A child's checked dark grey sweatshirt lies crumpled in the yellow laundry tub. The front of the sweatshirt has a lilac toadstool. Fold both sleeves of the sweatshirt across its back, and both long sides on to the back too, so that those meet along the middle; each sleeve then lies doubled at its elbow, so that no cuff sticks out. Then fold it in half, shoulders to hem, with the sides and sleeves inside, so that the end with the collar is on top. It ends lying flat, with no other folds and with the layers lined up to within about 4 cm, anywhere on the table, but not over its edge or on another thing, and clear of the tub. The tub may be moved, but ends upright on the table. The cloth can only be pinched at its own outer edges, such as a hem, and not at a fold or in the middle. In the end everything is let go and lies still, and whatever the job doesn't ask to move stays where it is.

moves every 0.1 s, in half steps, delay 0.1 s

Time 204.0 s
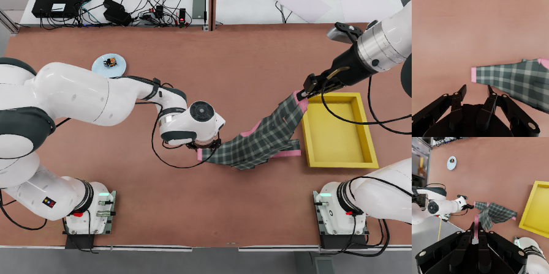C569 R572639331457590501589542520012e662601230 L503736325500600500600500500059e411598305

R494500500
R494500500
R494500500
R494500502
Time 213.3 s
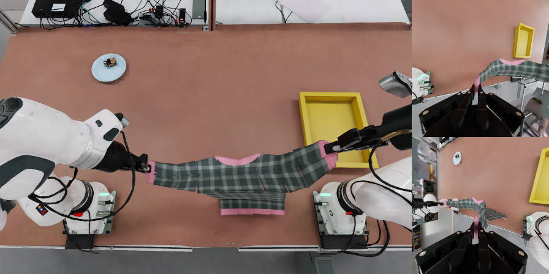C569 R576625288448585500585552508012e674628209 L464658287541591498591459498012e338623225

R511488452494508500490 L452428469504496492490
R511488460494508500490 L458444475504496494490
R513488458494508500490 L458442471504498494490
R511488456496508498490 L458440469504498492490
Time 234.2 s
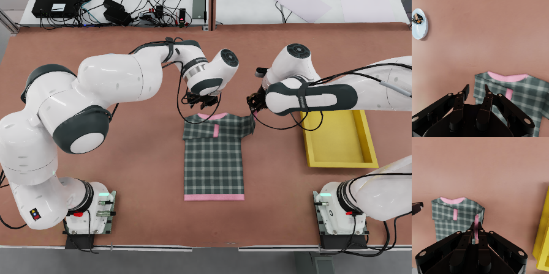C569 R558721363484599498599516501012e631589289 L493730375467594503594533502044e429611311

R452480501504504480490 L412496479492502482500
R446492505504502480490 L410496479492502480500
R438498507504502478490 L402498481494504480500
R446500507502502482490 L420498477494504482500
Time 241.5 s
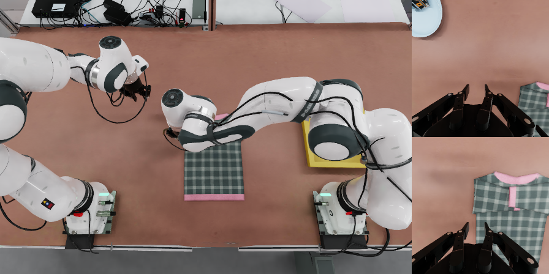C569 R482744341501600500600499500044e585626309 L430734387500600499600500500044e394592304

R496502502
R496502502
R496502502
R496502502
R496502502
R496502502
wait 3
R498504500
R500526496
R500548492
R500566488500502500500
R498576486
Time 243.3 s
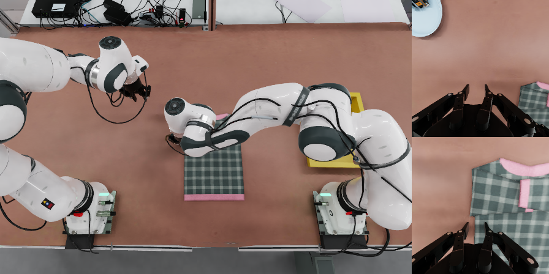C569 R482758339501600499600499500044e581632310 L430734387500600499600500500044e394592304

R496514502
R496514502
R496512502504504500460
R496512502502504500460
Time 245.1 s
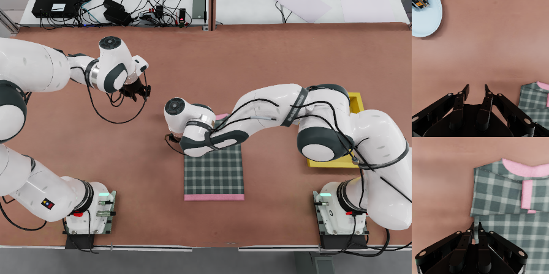C569 R481756340499600499600501500012e582632310 L430734387500600500600500500044e394592304

R566392491
R592404487
R610414485
R622436484498498510490
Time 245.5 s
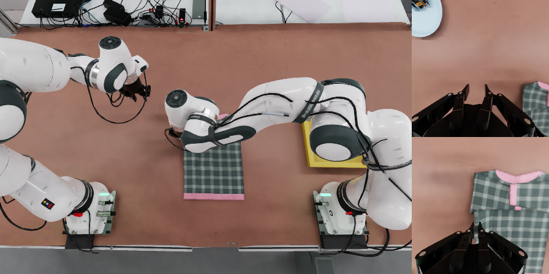C569 R484744341498600500600502498012e587623308 L430734387500600500600500500044e394592304

R628454482500498526490
R624476482501498540490
R626488480501498544490
R618496476503498546490
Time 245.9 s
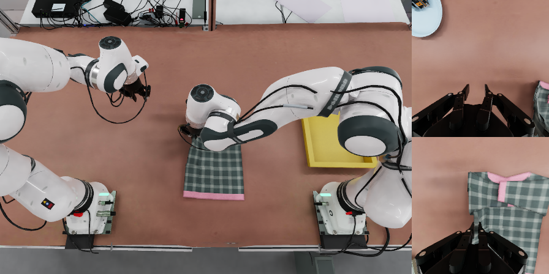C569 R494740342483599499599517498012e597611308 L430734387500600500600500500044e394592304

R604498477503498548490
R590502475505498548490
R580504477505498548490
R566510481505498550490
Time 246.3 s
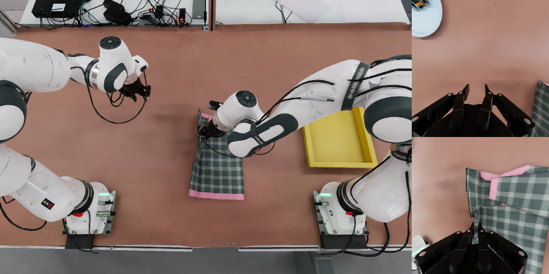C569 R505742341458591500590542497012e610607314 L430734387500600500600500500044e394592304

R550518481503496552490
R534526482501496554490
R518526478499494558490
R504514474497494544520
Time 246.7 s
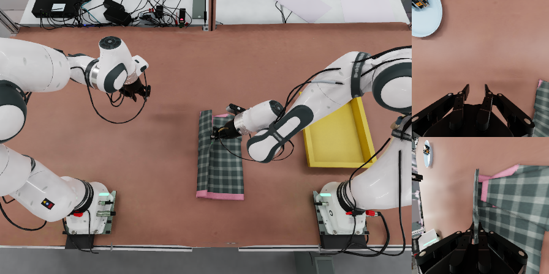C569 R514745342438578504578562499012e622615331 L430734387500600500600500500044e394592304

R494500472496496530520
R486482470498494518520
R480466472500494512508
R482460474502492508500
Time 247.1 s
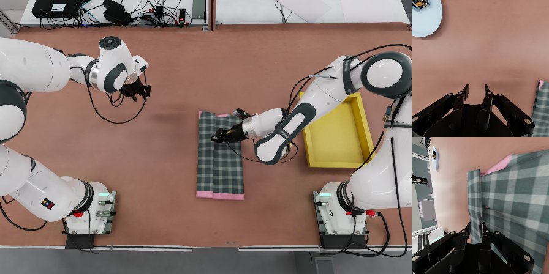C569 R516751342428569503569572496032e630631345 L430734387500600500600500500044e394592304

R488462476502492506500
R498472480502494504500
R508484488
R516494492
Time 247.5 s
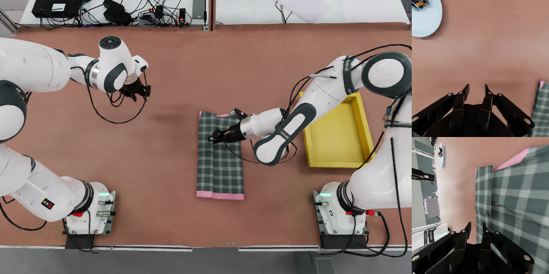C569 R512747339425567501567575499032e631631345 L430734387500600500600500500044e394592304

R516498496
R512498498
R522474500500500488512 L528500486
R534452500500500478512 L554500471
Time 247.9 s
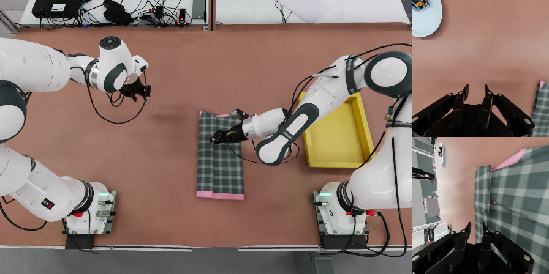C569 R514746339426567501567574499032e632629344 L430734387500600500600500500044e394592304

R548434501500500468511 L579498459
R546446505502502470500 L570498463
R552462515508496474500 L573498461
R552480521512488480500 L573498461
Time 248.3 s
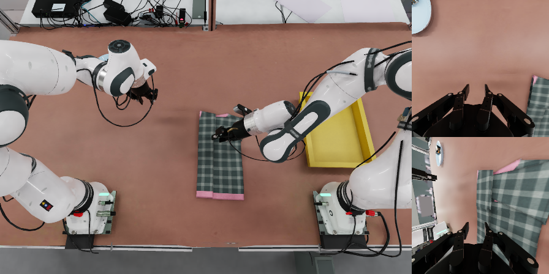C569 R518738338432573499573568500044e635616335 L439734382500600499600500497044e396592303

R550490527512482486500 L581498457
R534494526508484492500 L566498467
R528496530510478496500 L570498467
R524498532512474498500 L574498467
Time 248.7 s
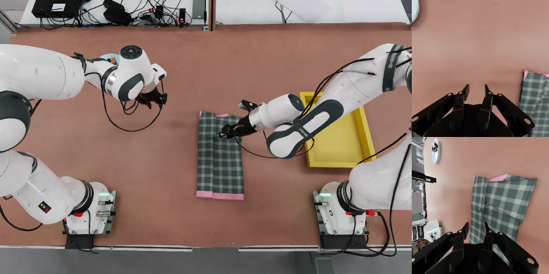C569 R526737341438579499578562508044e639608328 L449734376501600499600499497044e398592302

R525498538516468500500 L584498463
R512494532512476502500 L572498473
R512494534512474502500 L576498473
R510494532512472502500 L578502473
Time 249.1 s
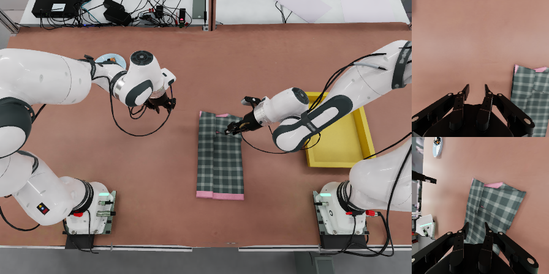C569 R532737345441581498578558521044e645608328 L459733370501600500600499498044e400592300

R512494536514468502500 L588504469
R502492534510474504500 L572508475
R503492540510474506500 L576510473498498506500
R501490542512470506500 L578514473498496506500
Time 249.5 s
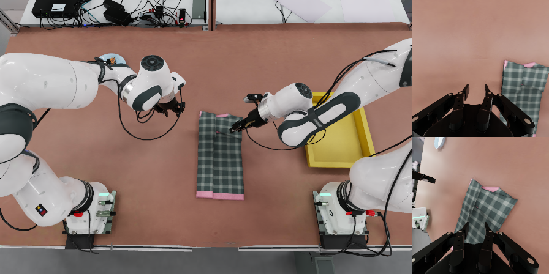C569 R538738348444583496577554535044e650607328 L469732365503600501600497498044e402592299

R503490544512466508500 L588514469498496506500
R495490540508474510500 L574514477498496508500
R493490540508474510500 L576514475498496508500
R495490542508470510500 L580514475500496508500
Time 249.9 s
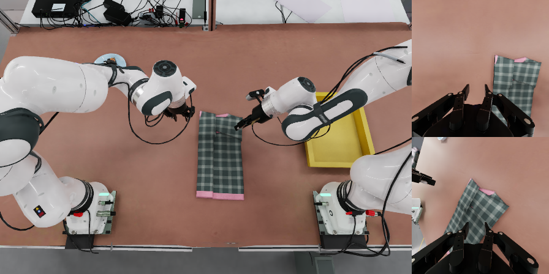C569 R544739352447585495573549548044e655608327 L480731359503600500600497498044e406593299

R499490544510466510500 L588514471500496508500
R491486540506474510500 L572514477500496508500
R493486544508474512500 L576516475498498506500
R495488544508472512500 L580516475500496506500
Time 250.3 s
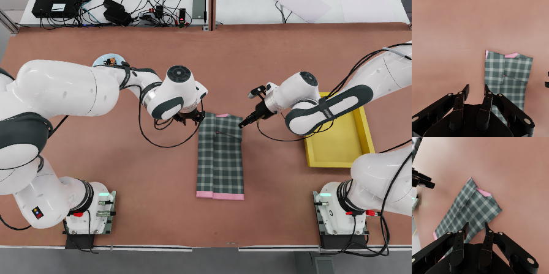C569 R549740356449586493567544559044e660609328 L490731354503600500600497497044e410595299

R499488548510466510500 L588514469500496506500
R493486542508474512500 L574514475500496508500
R493486544508472512500 L580518475500496508500
R495486546508470512500e560556529 L584520477500496508500
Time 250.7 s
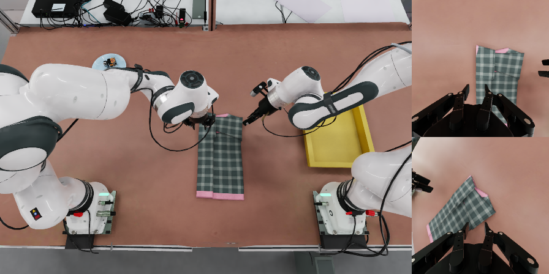C569 R553740360452587492559540570044e664611328 L500731349503600500600497497044e414597299

R501488548510466510500 L594522475500496508500
R493486544506474512500 L574524483500496508500
R495486546508474514500 L580530487500496506500
R497488546508472514500 L584536491500496506500
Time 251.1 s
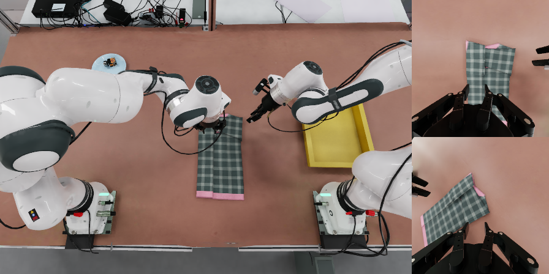C569 R558740364454588490550535579044e669613328 L511731344503600500600497497044e420600300

R503488550512468512500 L596540491500496506500
R495486544508474512500 L578538493500496508500
R495486546508474512500 L584542495500494508500
R497486546508470512500 L588546497500494508500
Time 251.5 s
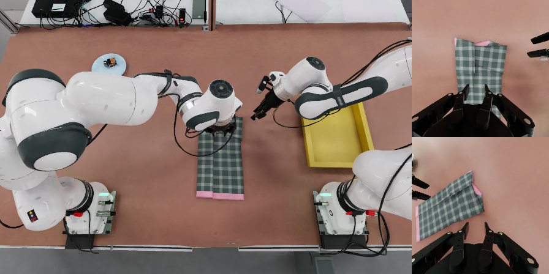C569 R563741368456589490540529587044e673614328 L521734341503600500600497496044e426605301

R503488550510468510500 L598548497500494506500
R497488546508474512500 L580544499500496506500
R497488546508474512500 L584546499502496506500
R499490546510470512500 L586548497502494506500
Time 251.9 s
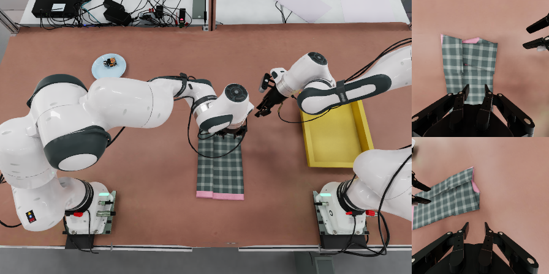C569 R567741372459591490530524593044e676616328 L532737340503600499600497496044e434611303

R505490550510466512500 L596550497502494506500e570594525
R497488546508474512500 L580544499502494506500e558582523
R507488554510468512500 L556538503500494506500
R515490560514462512500 L532532508500494506500
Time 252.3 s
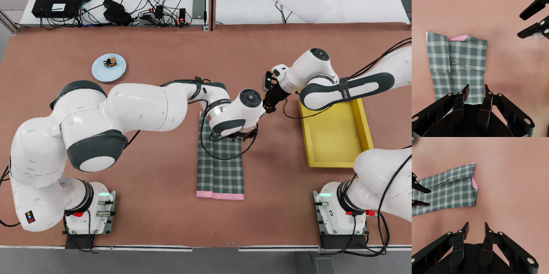C569 R572742377462592490517518597044e679617328 L543741338502600500600498496044e440619304

R521492564516456510500 L514524512500492506500
R519492564516458512500 L508518510500492506500
R513492558512464512500 L504514508500494506500
R497492544508474512500 L504516508500494506500
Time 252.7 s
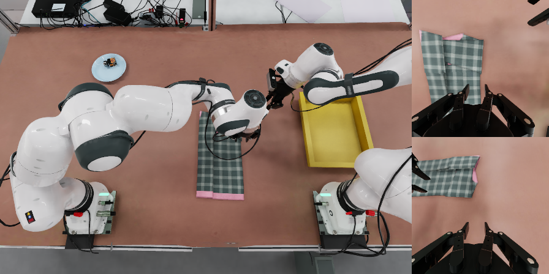C569 R579742383466594491499509600044e682619327 L545742338502600500600498496044e443622305

R491492538506478512500 L506516506500494504500
R488492536504478512500 L508514504
R488492534504480512500 L506510504
R490492536504482512500 L502504502
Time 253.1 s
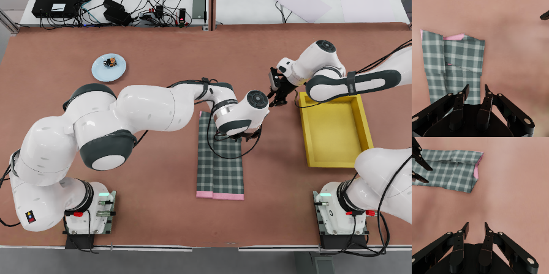C569 R583742386467594492489505599044e684621327 L546744339500600500600500499044e444624306

R490492534504482514500
R490494532504482514500 L498494498
R488494532502484512500 L496494496
R484494528502486512500 L496494496
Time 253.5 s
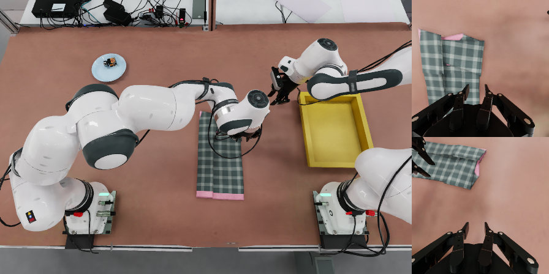C569 R585742388468595493482502598044e685621327 L546745339500600500600500499044e444625307

R480492526500490512500 L496496498
R476492522498492514500 L494496498
R476492520498494514500 L494496500
R474492520498494514500 L494496498
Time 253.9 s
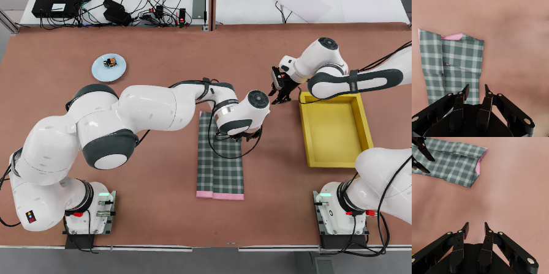C569 R586742389469595493480501598044e685622327 L546745339500600500600500499044e444625307

R474492518498494514500 L494496498
R476494514496496512500 L494496500
R478500506496498512500 L494496498
R480504498496498510500 L494496498
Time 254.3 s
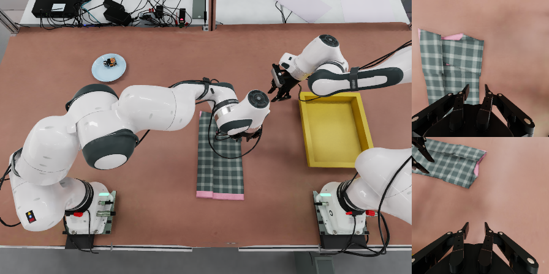C569 R585741392467594493478499597044e687624328 L546745339500600500600500499044e444625307

R484504492496498506500 L494498498
R490504492 L494500498
R496502494
hold
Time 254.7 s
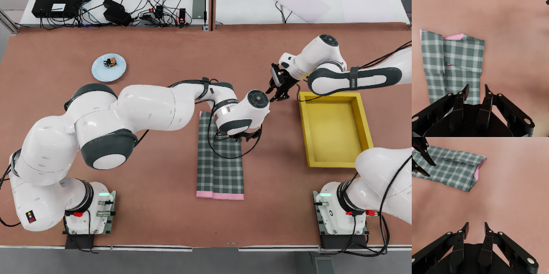C569 R583742392463592491477500597044e689628329 L546744339499600500600501499044e444624306

hold
R504500500 L504500502
R506500500 L504500504
R506500500 L504500504
R506500500 L504500502
R506500500 L504500502
R506500500 L504500502
R506500500 L504500502
R506500500 L504500502
R504500500 L504500502
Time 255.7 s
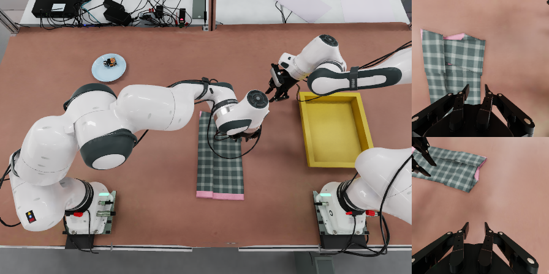C569 R582741392463592491476500597044e689628329 L545744339499600500600501499044e444624306

hold
hold
R500502496
R498502496
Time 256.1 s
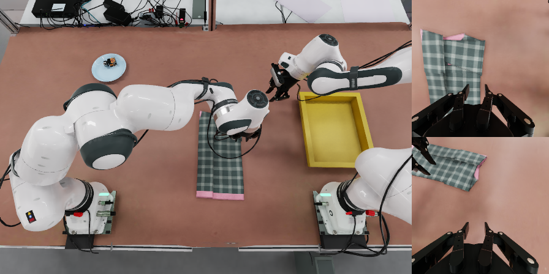C569 R583741392464593491476500597044e688627329 L545744339499600500600501499044e444624306

R498502498
hold
hold
hold
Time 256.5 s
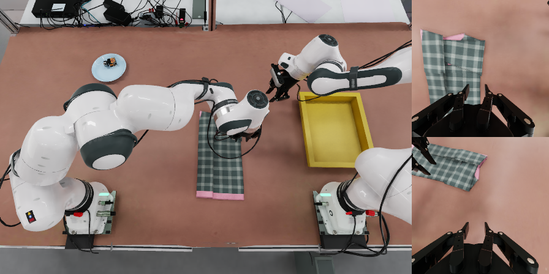C569 R583741392464593491476500597044e688627329 L545744339500600500600500499044e444624306

L502524494500504500500
L502546486
L504568480500508500500
L502586476500510500500
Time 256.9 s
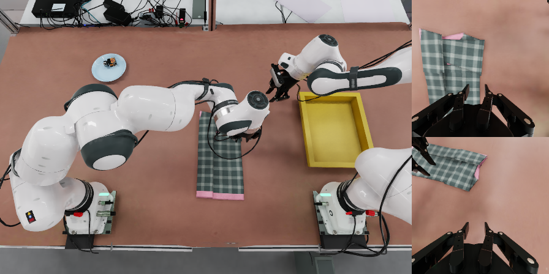C569 R583741392464593491477500597044e688627329 L546746338500600500600500498044e444625306

L502582484500508500500
L500570492500506500500
L500550500
L500536504
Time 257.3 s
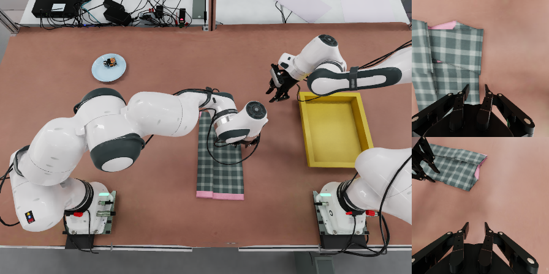C569 R583741392464593491476500597044e688627329 L546756335499600500600501496044e447629306

L502528504
L504526502
L504522502500504500460
L504520502500504500460
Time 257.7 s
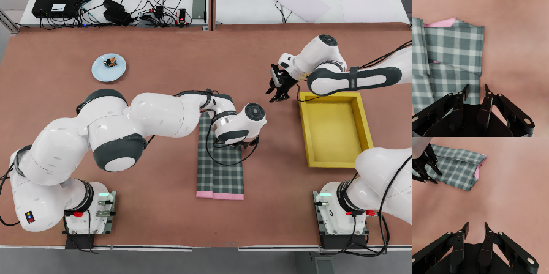C569 R583741392464593491477500597044e688627329 L545758336499600500600501496044e448630306

L504516502500504500460
L506514502500504498475
L506514502500504498489
L504514502500504500489
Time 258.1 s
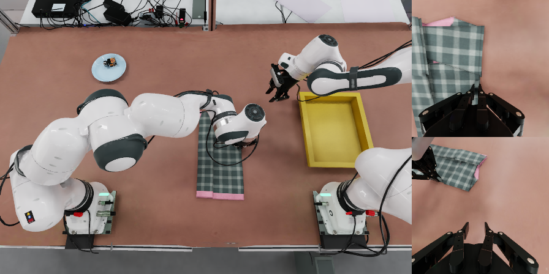C569 R583741392464593491477500597044e688627329 L546759336500600500600500496012e448631307

L502512502498504500489
L502512502
L502512502
L502512500
